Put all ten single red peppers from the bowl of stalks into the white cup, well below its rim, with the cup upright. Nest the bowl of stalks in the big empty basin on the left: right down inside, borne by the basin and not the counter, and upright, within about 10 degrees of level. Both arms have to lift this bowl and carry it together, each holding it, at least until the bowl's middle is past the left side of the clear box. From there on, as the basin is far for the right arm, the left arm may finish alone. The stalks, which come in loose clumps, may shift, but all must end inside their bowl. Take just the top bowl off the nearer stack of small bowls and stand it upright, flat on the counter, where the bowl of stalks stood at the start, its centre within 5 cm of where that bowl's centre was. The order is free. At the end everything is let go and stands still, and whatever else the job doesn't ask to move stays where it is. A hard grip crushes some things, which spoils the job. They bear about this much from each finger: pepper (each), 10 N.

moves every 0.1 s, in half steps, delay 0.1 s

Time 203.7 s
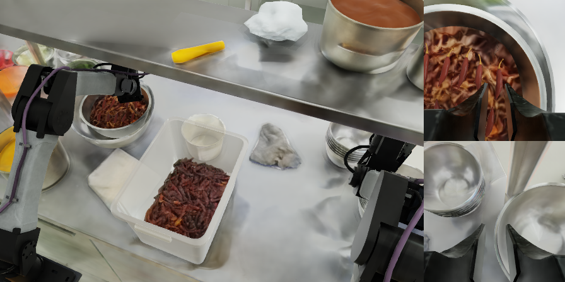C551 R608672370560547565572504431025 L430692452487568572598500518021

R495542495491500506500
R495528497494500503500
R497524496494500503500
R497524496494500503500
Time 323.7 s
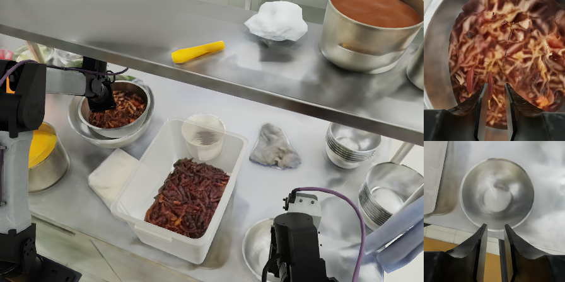C551 R535666310512569572599500484021 L411693439486577562597499523021

L489542482490490502500
L491532483492492501500
L491528485492494501500
L491528485492496503500
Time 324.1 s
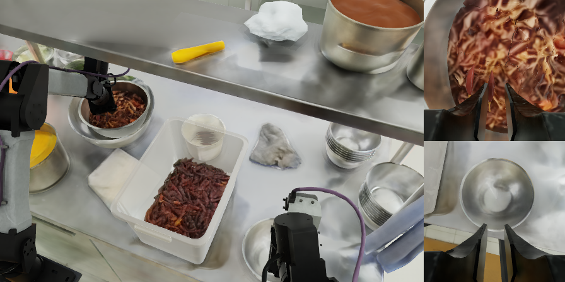C551 R535666310512569572599500484021 L410695438485578560597499525021

L491528485492496503500
L494526487492496501500
L496520489494496501500
L497510492
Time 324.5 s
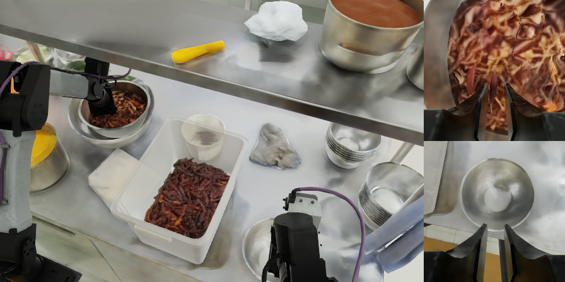C551 R535666310512569572599500484021 L410698437483580558596500527021

L497502496
hold
hold
L500502498498502500487
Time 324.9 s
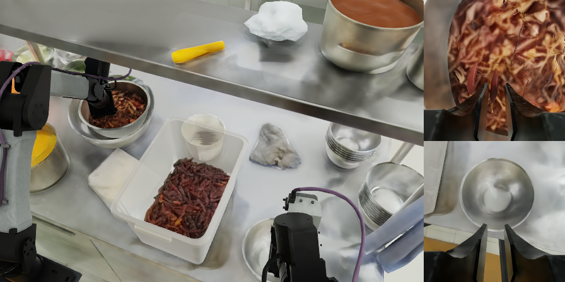C551 R535666310512569572599500484021 L409698437483580558596500528021

L500502498498502500487
L500500498498502500492
hold
hold
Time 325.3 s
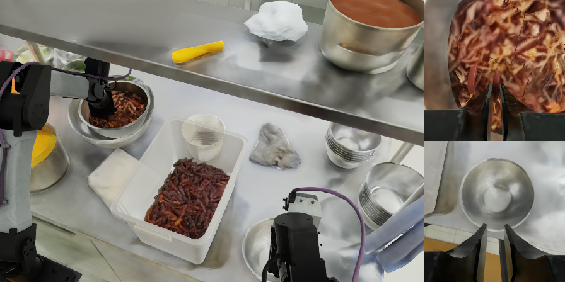C551 R535666310512569572599500484021 L409698437483580558596501528009

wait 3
L502458512510500498500
L504416524518500497500
L505386538530500497500
L507360552540500495500
L508348555548500495500
L507352550550500497500
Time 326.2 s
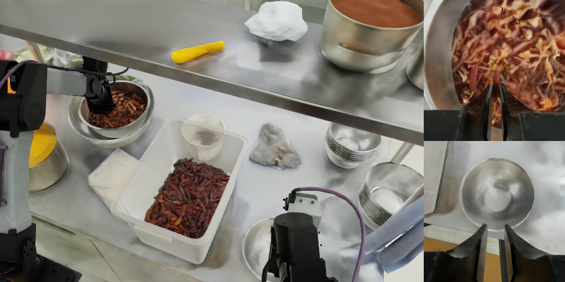C551 R535666310512569572599500484021 L410691438483577561596499528009

L505376538546500498500
L505398528539500501500
L502456512521500502500
L500502498505500503500
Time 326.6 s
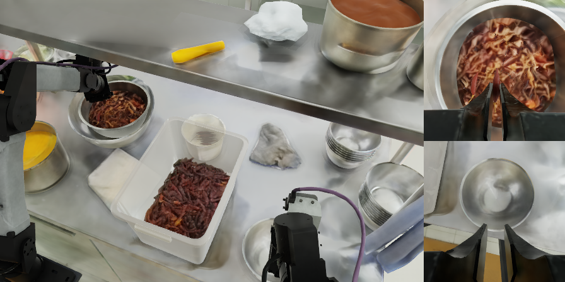C551 R535666310512569572599500484021 L410681442484569570596494528009

L499504496
hold
hold
hold
L521478527516512501500
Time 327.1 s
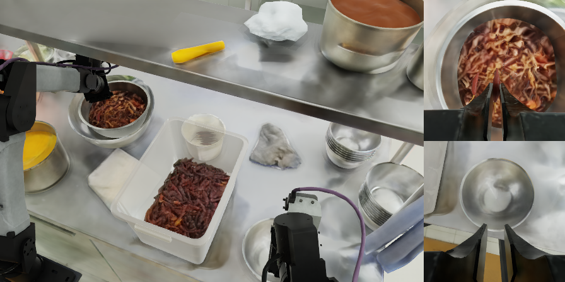C551 R535666310512569572599500484021 L409681441483569570596495528009

L541452560529524501500
L582448581537554503500
L624452591540582505500
L663454590545608510500
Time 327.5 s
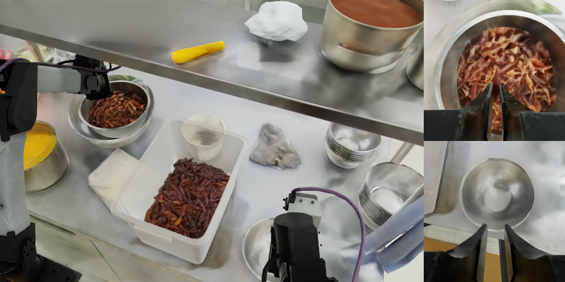C551 R535666310512569572599500484021 L412680446488564576598497517009

L686450584549622513500
L688454561548624516500
L685460544541622515500
L677460525541616515500
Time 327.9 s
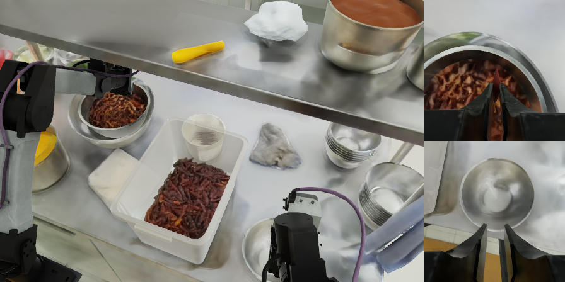C551 R535666310512569572599500484021 L433681455526555580594505466009

L673462513541614513500
L665470490532606510500
L660480475524602508500
L650490450509592506500
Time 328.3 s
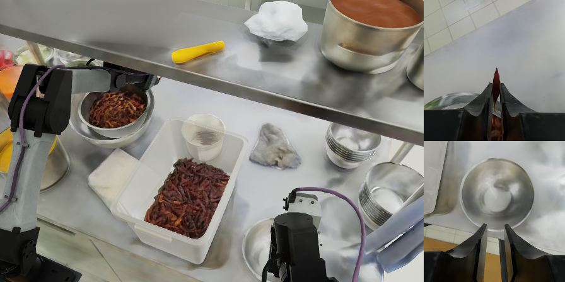C551 R535666310512569572599500484021 L457678460562546564562522425009

L642498432499584504500
L632504409489578504500
L625506394482574501500
L625510361470570503500
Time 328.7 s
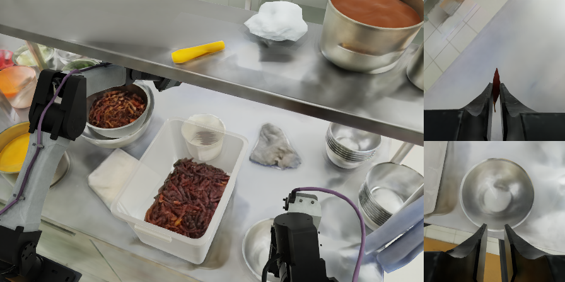C551 R535666310512569572599500484021 L476677453578549540532524408009

L627512335460568505500
L606540336458554514500
L582566349460540524500
L542598383467522530500
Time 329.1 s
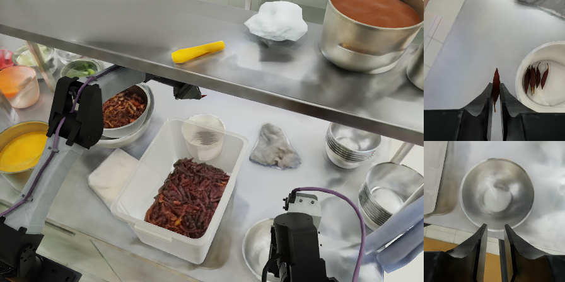C551 R535666310512569572599500484021 L492678437581557515508515401009

L510614419476510537500
L491604449486502537500
L487590464492500534500
L486562470492500524506
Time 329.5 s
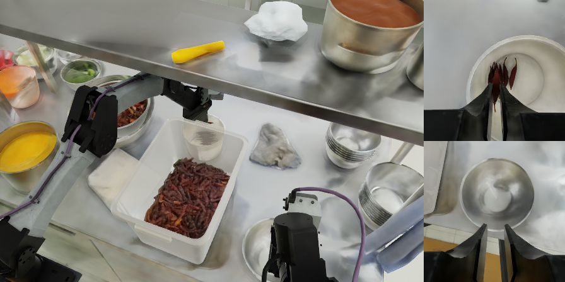C551 R535666310512569572599500484021 L495695425570571504501504400009

L492540469492502514506
L513458496503504491505
L526394522511506474500
L529338537514508455500
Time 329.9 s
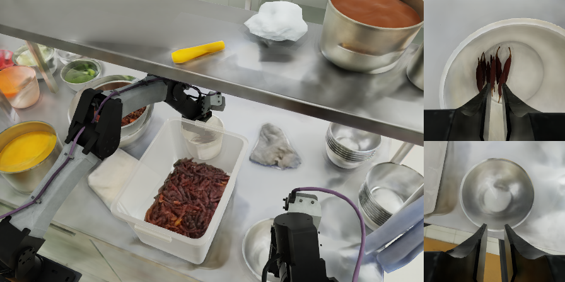C551 R535666310512569572599500484021 L493702422564577502502502400014

L532294541516510440500
L504284579527502436508
L473300607534494439508
L433348632540478452505
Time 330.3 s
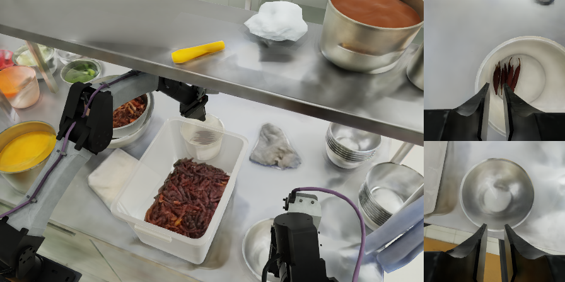C551 R535666310512569572599500484021 L493686430576564508503509400019

L405390647542466462500
L396414633539454469500
L399406624542448472500
L394388611540438474500
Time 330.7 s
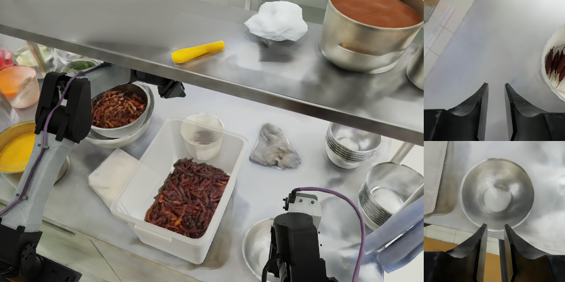C551 R535666310512569572599500484021 L474681449579553532525520405021

L388366610542430472500
L373364594531416470500
L354374581521404468500
L332408551500390467500
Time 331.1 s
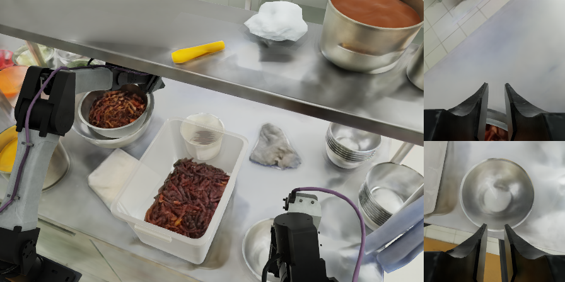C551 R535666310512569572599500484021 L454680460563547562558524422021

L319438523484380468500
L310462484470374471500
L305476458463368474500
L325484434462380480500
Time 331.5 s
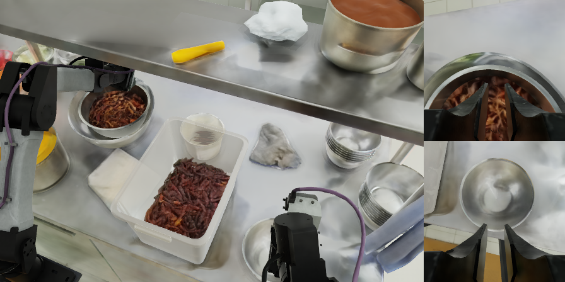C551 R535666310512569572599500484021 L426681460524554580593511464021

L350490422465394488500
L400538398455426498500
L440584381442454504500
L471566408456474502500
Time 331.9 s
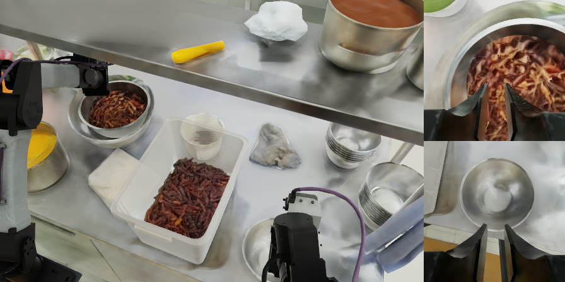C551 R535666310512569572599500484021 L405686449489571570599507509021

L485540440472484501500
L492522467486490499500
L494514481491492497500
L497512486493494497500
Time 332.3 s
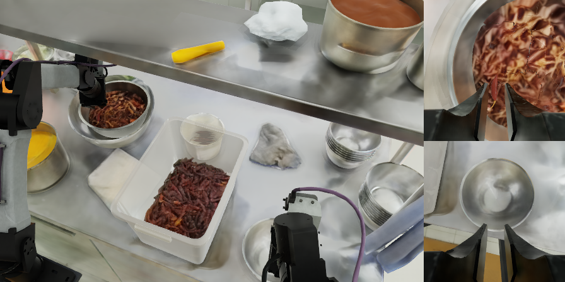C551 R535666310512569572599500484021 L403690441483579558598510515021

L498510488495496497500
L498508490
L499506494
L497504496
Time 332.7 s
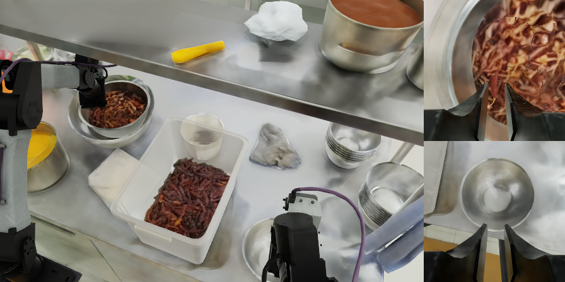C551 R535666310512569572599500484021 L403692439483581557598510516021

hold
hold
hold
hold
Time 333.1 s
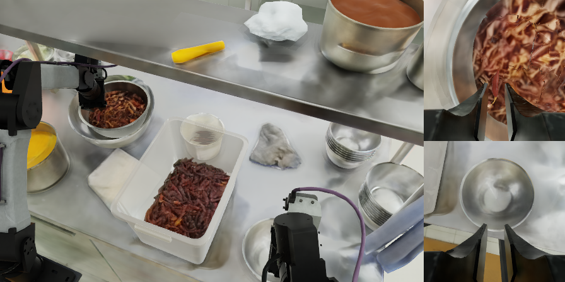C551 R535666310512569572599500484021 L402692439483581556598510517021

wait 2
L501516496496498501500
L499530492494496501500
L498540488492496501500
L496544487490494502500
L497530492494496501500
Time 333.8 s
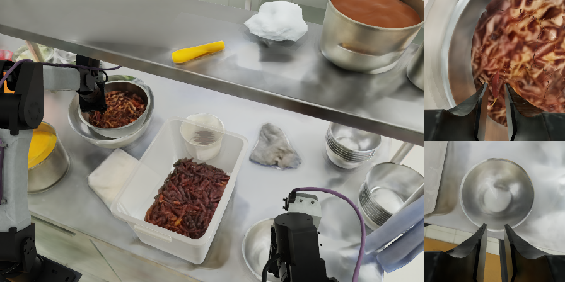C551 R535666310512569572599500484021 L402697438482583553598510518021

L497514496
L496502501
L496502501
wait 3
L498502500498498502487
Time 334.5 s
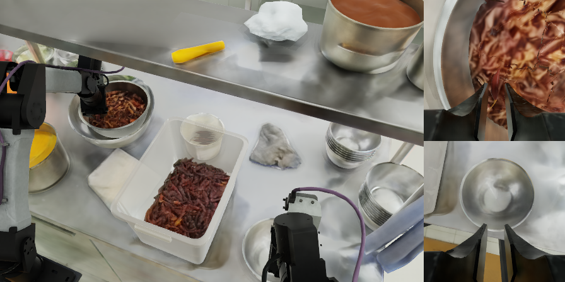C551 R535666310512569572599500484021 L402698437482583552598510518021

L498500500498498502487
L498502500498498502492
hold
hold
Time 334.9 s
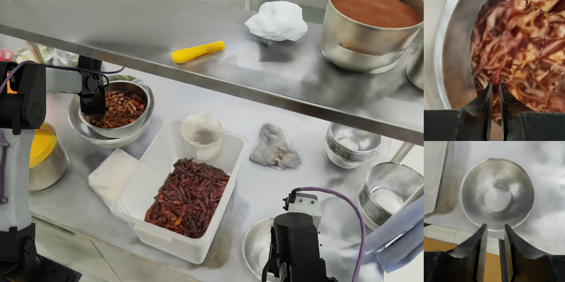C551 R535666310512569572599500484021 L402699437481583552598510519009

hold
hold
hold
L504444524518502499500
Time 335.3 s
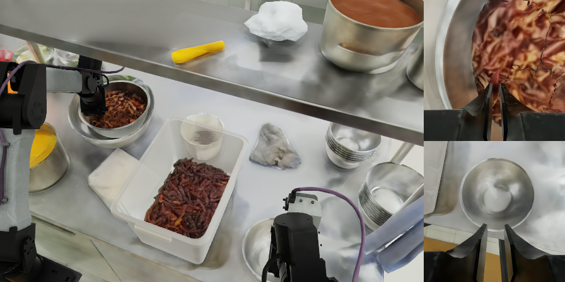C551 R535666310512569572599500484021 L401699437480584551597511520009

L507390548536502498500
L507368552546502498500
L508348555557502500500
L509348551559504499500
L507358550557504500500
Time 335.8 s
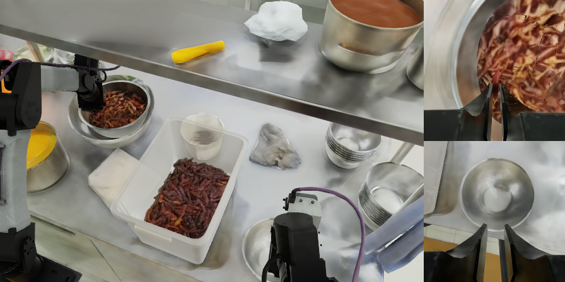C551 R535666310512569572599500484021 L400689440479576561597509522009

L508378541549504499500
L508392535545506500500
L507440517527506501500
L507486503509506503500
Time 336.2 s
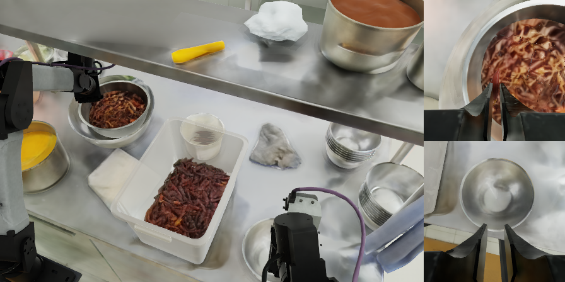C551 R535666310512569572599500484021 L400683441478570568597507524009

L509486503506506501500
L509482506508506501500
L509482506508506501500
L509482506508506501500
L509482506508506501500
L509482506508506501500
L509482506508506501500
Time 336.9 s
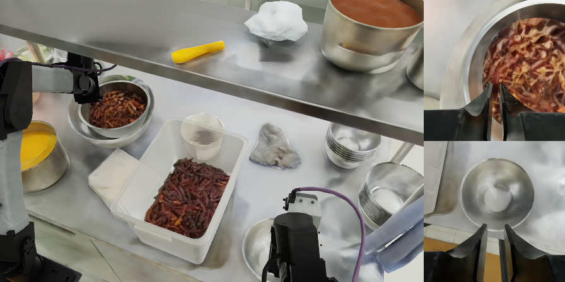C551 R535666310512569572599500484021 L400684441478569568597508523009

L510478508508506501500
L510474512510504498500
L510474512508504499500
L510476508508502497500
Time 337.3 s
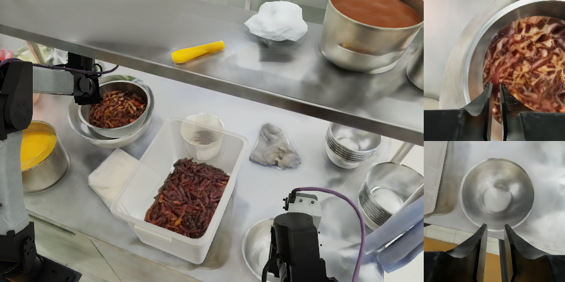C551 R535666310512569572599500484021 L400684441478569569597509522009

L507480505
L505482503
L502488502
L502498500
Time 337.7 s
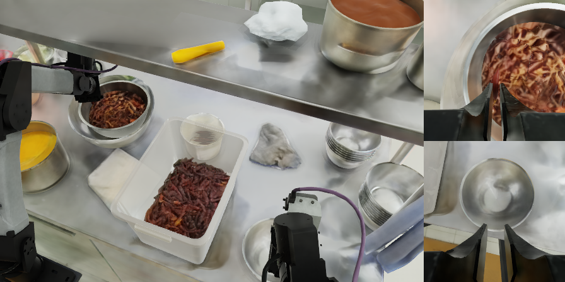C551 R535666310512569572599500484021 L400681442479567571597508522009

L502504500
L502506498
L502506498
L500504498
L500504498
L500504498
L500504498
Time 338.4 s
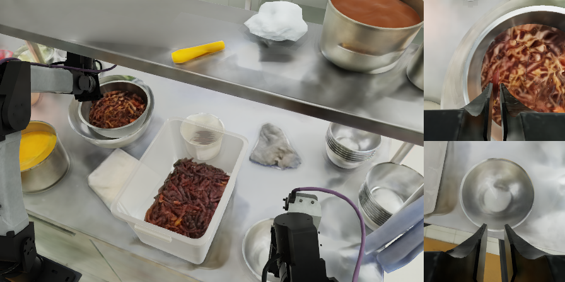C551 R535666310512569572599500484021 L401681442479566572597507521009

L500504498
L500504498
L500504498
L519482529510512500500
L541462558520526498500
L587458578527556501500
L627460593532582506500
L663472592537604514500
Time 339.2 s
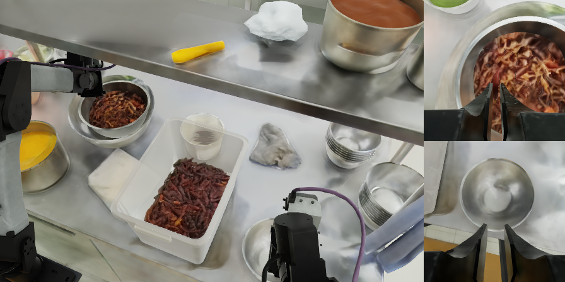C551 R535666310512569572599500484021 L407676447490562578599505509009

L681492581540616519500
L676516553532616521500
L667522537526612522500
L659514524528604519500
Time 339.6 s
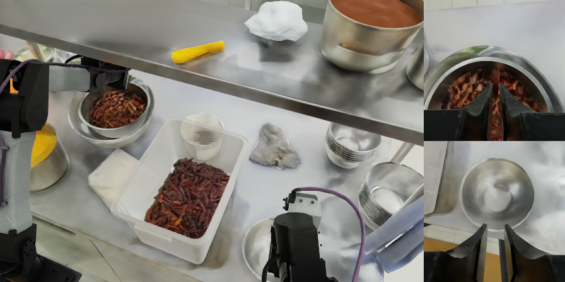C551 R535666310512569572599500484021 L434675458535549580588513454009

L655510517530600517500
L651522491521594514500
L646536474511588514500
L633548447496580513500
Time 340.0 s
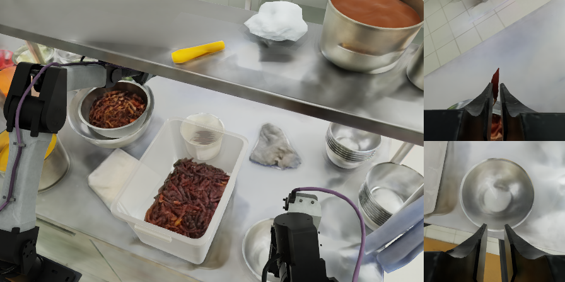C551 R535666310512569572599500484021 L457671462565541564558527423009

L622554431484572513500
L612558411475568511500
L605560398470564512500
L610566364459562511500
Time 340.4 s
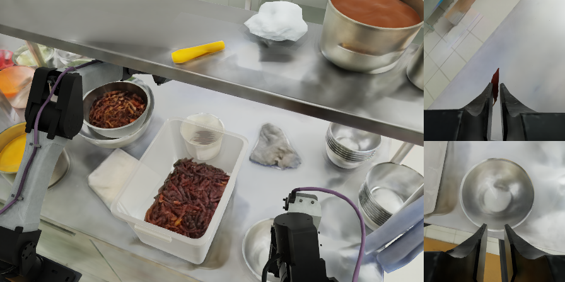C551 R535666310512569572599500484021 L474670455579544543533528410009

L613570337450560515500
L593600339450548525500
L567624354455534533500
L522652388463518541500
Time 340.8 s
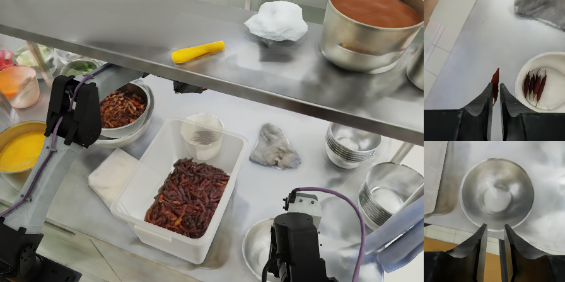C551 R535666310512569572599500484021 L493672437584552515507516402009

L488666425472504548500
L469660455483498550500
L464646468488496547500
L463616474488496537506
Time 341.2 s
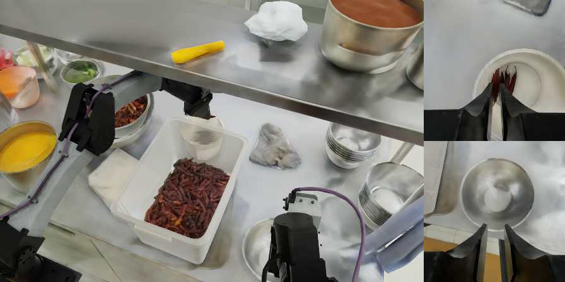C551 R535666310512569572599500484021 L497689425574567504500506400009

L468592471489500526506
L491512494499502506505
L509450515510504490500
L515412518510508478500
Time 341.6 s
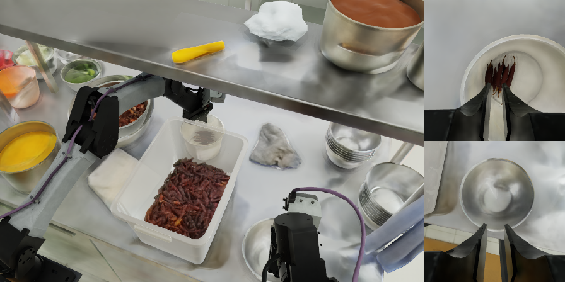C551 R535666310512569572599500484021 L495695424568573504501505400014

L520376523512510463500
L517346540518512452516
L510332557525512445516
L492398558518508454510
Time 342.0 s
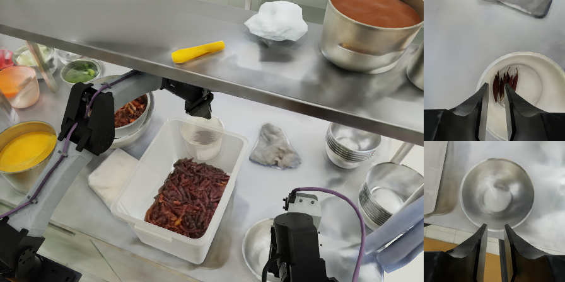C551 R535666310512569572599500484021 L499681427578562506499511401024

L484470548508506468500
L486514515495506483500
L492532489487508494500
L497540482484506499500
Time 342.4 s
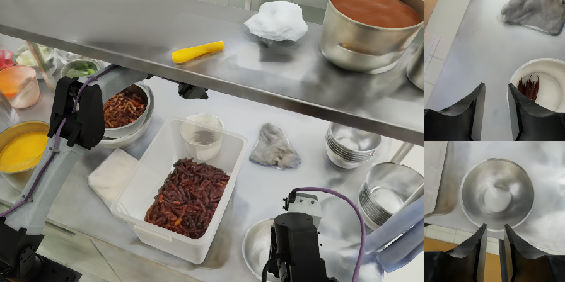C551 R535666310512569572599500484021 L496670436586549510501519402029

L495540485484506499500
L495542485486504501500
L496542487486504501500
L496542487486504501500
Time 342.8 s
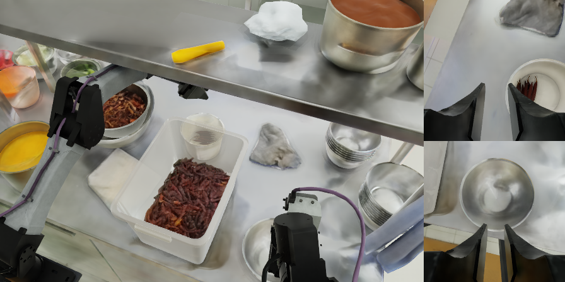C551 R535666310512569572599500484021 L496670435587548509500518402029

L494542489486504501500
L496540489488502502500
L498530490490502502500
L499510494
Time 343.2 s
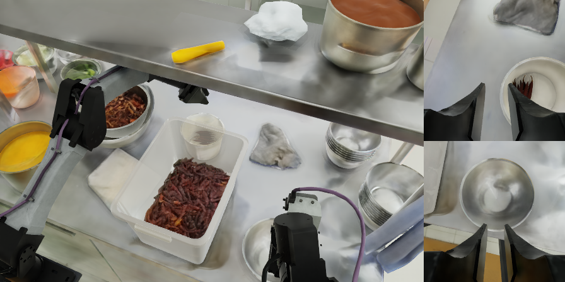C551 R535666310512569572599500484021 L496675433587549505498514401029

hold
L500494502
L501494504
L499496504
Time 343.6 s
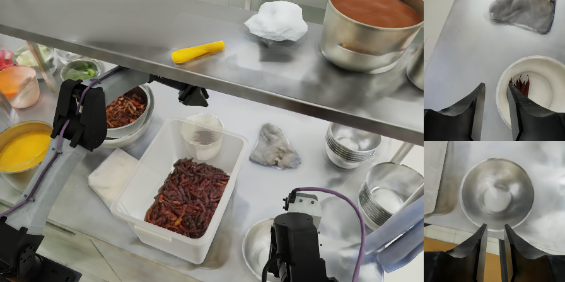C551 R535666310512569572599500484021 L496675432587549504497512401029

hold
hold
L498504500
L498504500
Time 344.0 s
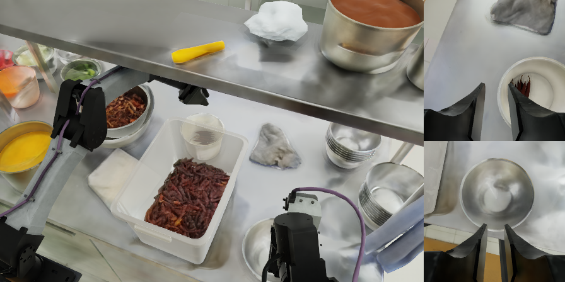C551 R535666310512569572599500484021 L496675433587549504497512401029

hold
hold
hold
hold
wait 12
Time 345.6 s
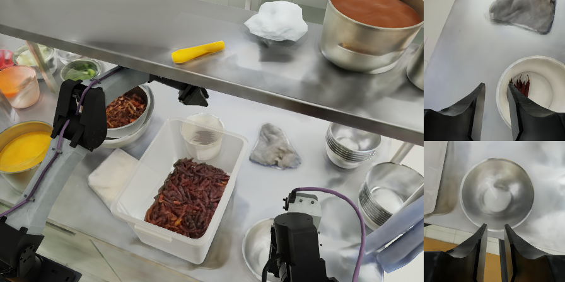C551 R535666310512569572599500484021 L496675433587549504498512401029

done
